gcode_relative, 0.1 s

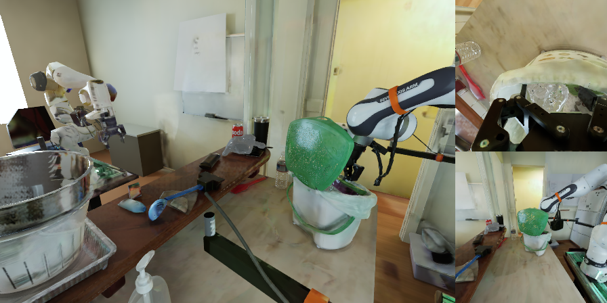R 458 -260 195, 30 1 -95, -84 47 -26, 83. Camera 259 590 580, 61 -72 -34, -76 -65 0

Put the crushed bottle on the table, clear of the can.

G91 G1 X0.8 Y0.1 Z-2.7 A0.2 B0.2 C0.0 S82.7
